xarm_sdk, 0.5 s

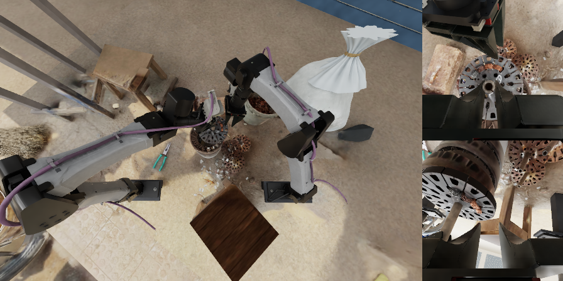R 309 -69 368, -23 23 -95, -4 -97 -22, 30. L 292 4 404, 26 -81 -53, -95 -31 0, 15. Camera 97 12 884, 24 0 -97, 1 -100 0
right.set_servo_cartesian([308.5, -69.4, 367.7, -166.7, 13.4, 0.6])
right.set_gripper_position(293)
left.set_servo_cartesian([292.0, 4.3, 404.2, -179.5, -57.9, -72.7])
left.set_gripper_position(148)

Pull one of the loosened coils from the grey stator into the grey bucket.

right.set_servo_cartesian([296.8, -43.7, 373.2, -163.9, 13.9, 0.2])
right.set_gripper_position(289)
left.set_servo_cartesian([291.3, 5.1, 398.5, -179.3, -57.7, -73.0])
left.set_gripper_position(0)
